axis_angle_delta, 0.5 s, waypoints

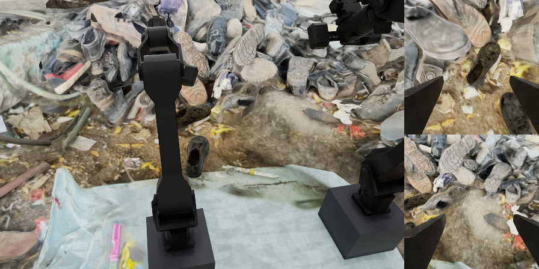R 351 -242 395, 75 -1 -66, -1 -100 1, 86. L 522 189 228, 54 -22 -81, -48 -87 -8, 86. Camera -357 253 721, 75 -14 -64, -19 -98 0

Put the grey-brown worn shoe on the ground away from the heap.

left position: 3.6 -3.0 -14.6; rotation: 0.12 0.31 -0.94 16.8
